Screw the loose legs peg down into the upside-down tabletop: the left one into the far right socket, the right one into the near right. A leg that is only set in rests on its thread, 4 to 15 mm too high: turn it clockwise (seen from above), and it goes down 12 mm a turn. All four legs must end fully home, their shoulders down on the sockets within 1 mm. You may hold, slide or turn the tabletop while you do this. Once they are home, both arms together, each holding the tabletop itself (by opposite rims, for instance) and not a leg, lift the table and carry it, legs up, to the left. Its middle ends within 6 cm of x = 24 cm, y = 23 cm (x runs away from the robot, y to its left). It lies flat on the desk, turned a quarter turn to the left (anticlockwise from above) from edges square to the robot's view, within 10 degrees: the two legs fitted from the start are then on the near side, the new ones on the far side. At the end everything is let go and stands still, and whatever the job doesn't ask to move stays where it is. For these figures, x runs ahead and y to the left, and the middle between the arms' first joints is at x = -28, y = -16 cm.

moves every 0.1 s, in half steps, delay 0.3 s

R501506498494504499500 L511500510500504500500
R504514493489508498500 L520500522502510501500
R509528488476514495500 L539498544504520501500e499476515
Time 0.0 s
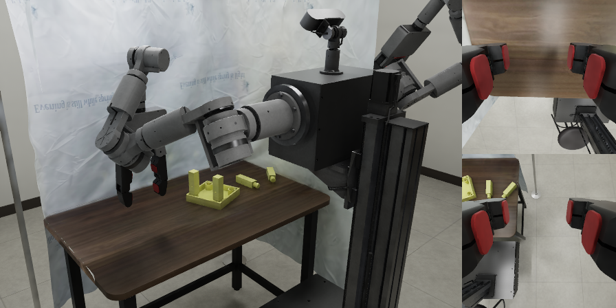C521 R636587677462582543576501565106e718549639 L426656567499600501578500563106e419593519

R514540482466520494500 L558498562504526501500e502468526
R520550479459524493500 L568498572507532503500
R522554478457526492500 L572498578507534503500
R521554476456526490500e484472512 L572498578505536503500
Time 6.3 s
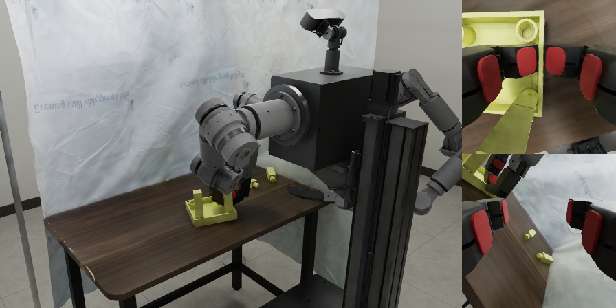C521 R558663631413499549532423555106e707625601 L493693625489598519595504532002e476626559

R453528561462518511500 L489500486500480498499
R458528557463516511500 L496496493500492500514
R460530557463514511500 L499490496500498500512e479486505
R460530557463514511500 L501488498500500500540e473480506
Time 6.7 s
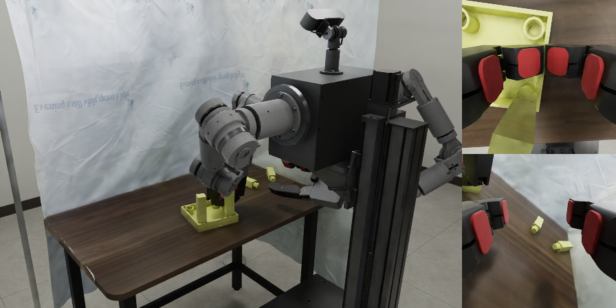C521 R545670646422510562547445569106e694631589 L490693620487598516583501556001e476627558

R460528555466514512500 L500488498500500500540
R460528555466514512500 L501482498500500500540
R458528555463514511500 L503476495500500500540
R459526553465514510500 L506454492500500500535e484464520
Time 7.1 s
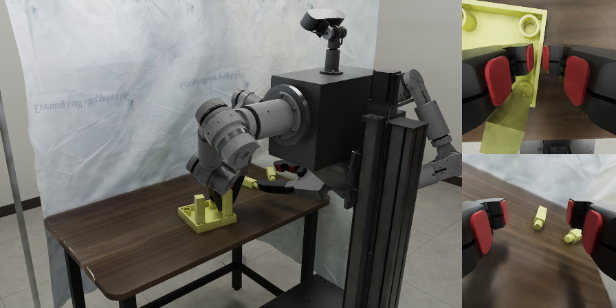C521 R537676658428521566558468575106e683633582 L490691619487598516582501558046e474625559

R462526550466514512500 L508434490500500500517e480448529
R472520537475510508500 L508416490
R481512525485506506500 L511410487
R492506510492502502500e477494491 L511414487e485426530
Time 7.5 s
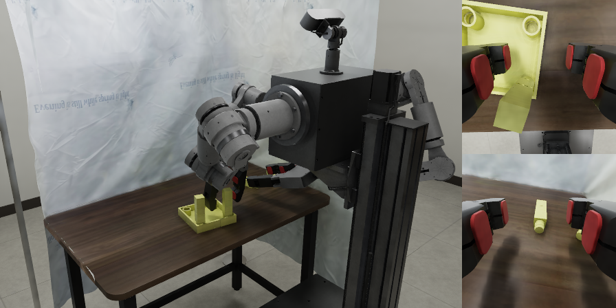C521 R528681670432532566568492573106e668633573 L490684618487598516581501558105e472620562

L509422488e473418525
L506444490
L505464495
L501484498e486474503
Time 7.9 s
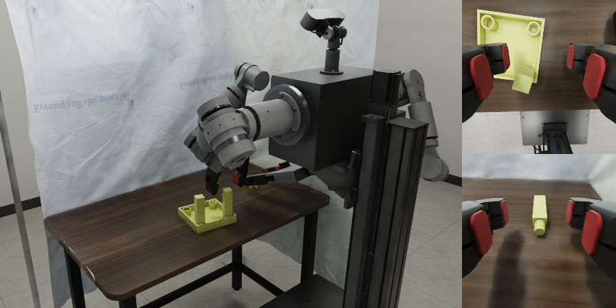C521 R526684674434537565571500571106e658630568 L493666615487598516581501558106e471608568

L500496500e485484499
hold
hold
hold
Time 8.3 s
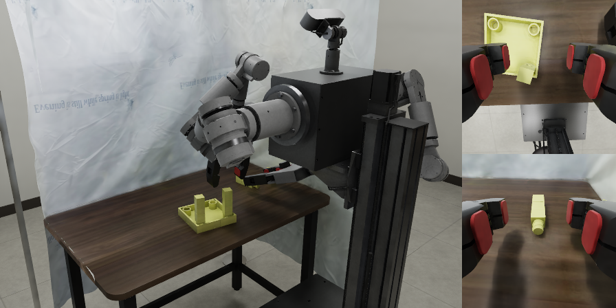C521 R526684674434538565571501571106e658631568 L494660614487598516582501558106e469600570

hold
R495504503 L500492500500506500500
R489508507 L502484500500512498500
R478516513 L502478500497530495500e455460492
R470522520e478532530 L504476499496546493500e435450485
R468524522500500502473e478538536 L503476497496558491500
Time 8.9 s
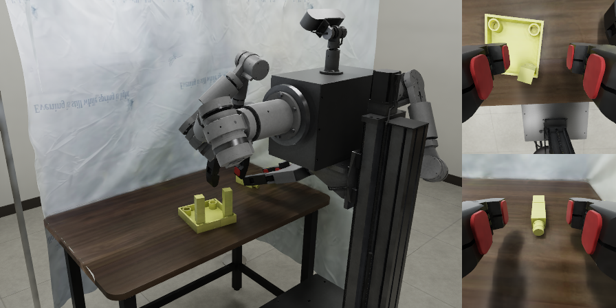C521 R525684675434537565571501571106e657631568 L494660614487598516582501557106e468599570

R471526523500500500473 L505480497498564490500
R477518518500500500494 L506482499502566489500
R482510512500500500477e494522526 L506480499504566489500e450484471
R496506509500500500460e505518521 L505478497505566488500e452484470
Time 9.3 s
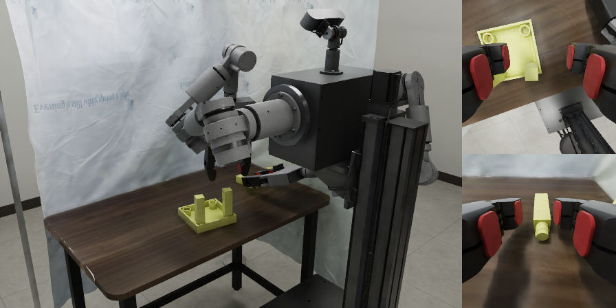C521 R519689678434537565570501571073e653637574 L495654613499599516597497523106e457592567

R507502511500500500460 L505478497507566488500
R508500508500500500475 L505478497509566488500
R503500505 L505478497512564489500
R500488500e505504503 L505476497516564488500
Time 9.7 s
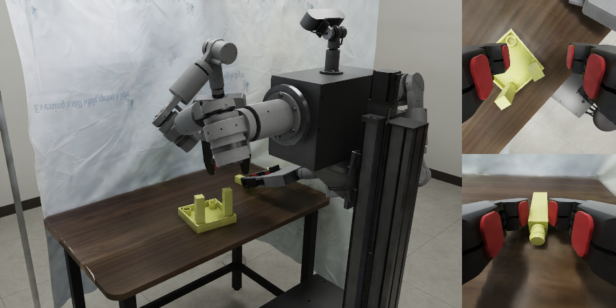C521 R516691681434537565570501571025e650640577 L496650613515598515596490473106e448590561

R500474498e505498497 L508476498518564488500
R496456482508496506498 L505476497522562487500
R491440471512490509498 L505474497523562486500
R489440453524484513498e584540579 L505474497526560488500
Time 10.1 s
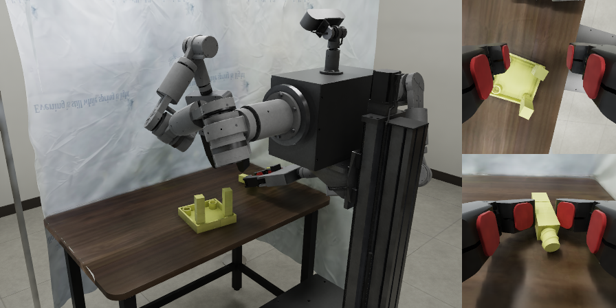C521 R518690682434537565571500571003e652641578 L497645612530595513571488431106e443591557

R488442439529480518498 L505474497528560487500e499510494
R489446429533478517498 L503472497530558487500e499512494
R491444426533478517498 L503472497532558486500
R493444417533478519498 L505472497534556486500
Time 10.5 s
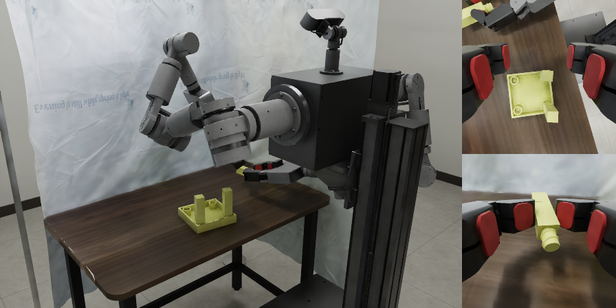C521 R515678674426524563565499576003e663646588 L498640612545589513532498405106e440592554

R497444417533480519498 L503470495536554485500
R500444414531480519498 L503470497536550487500
R502446411531478519498 L503472497536548487500
R505452408531478519498 L501480498528534489500
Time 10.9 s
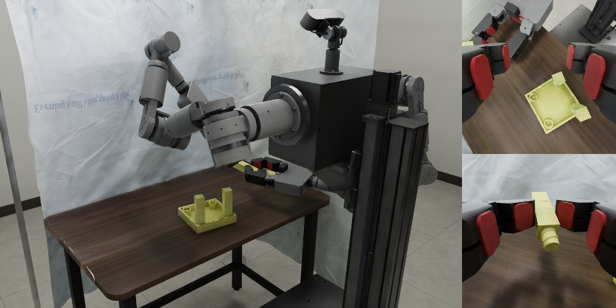C521 R514667658415500553553488584003e674652611 L499634612558580511491521403106e439594552

R507454408529480518498e494504508 L500486498519520493500
R511456407529482518498e494502493 L500494500508510498500
R514460402529480518498
R513464408526482516498
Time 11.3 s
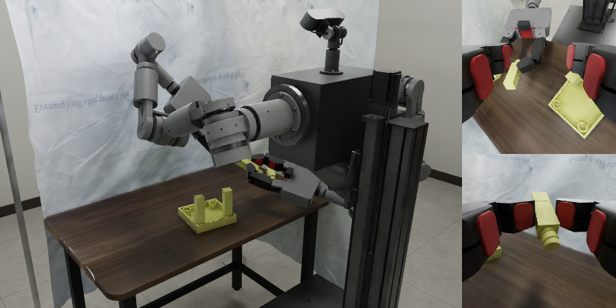C521 R514657638410478537542475587003e673654622 L500629611568573510466543417106e438594551

R515468416524484515498e486504495
R512478438517488510498e494500483
R509486459510492508498
R504494481505496503498
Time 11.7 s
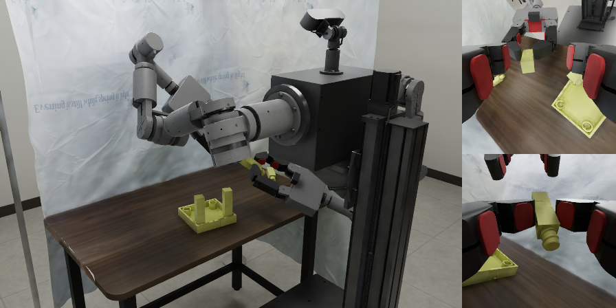C521 R516650622410463521535464586003e671655623 L500628611568572510464545418106e438593551

R501496496
hold
Re500500490
Re500500490
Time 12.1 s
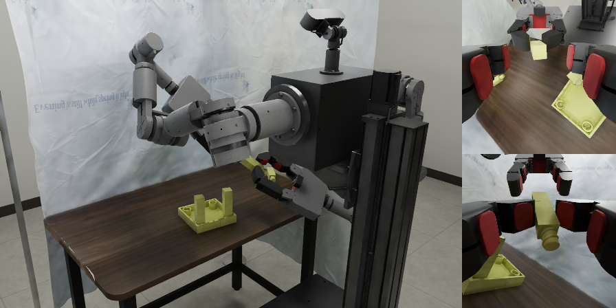C521 R518647612411457512532459585003e670655621 L500628611568572510464545418106e438593551

hold
hold
hold
L506506499
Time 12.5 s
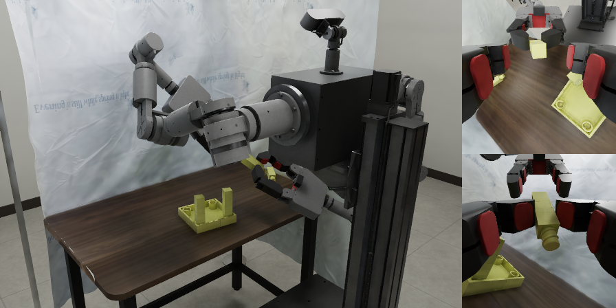C521 R518646612411456512532458585003e670655621 L500628611568572510464545418106e438594551

L514512499
L527528502
Re502496473 L537538501
Re503496469 L542542502500498498460
R501502496 L542542502500498498460
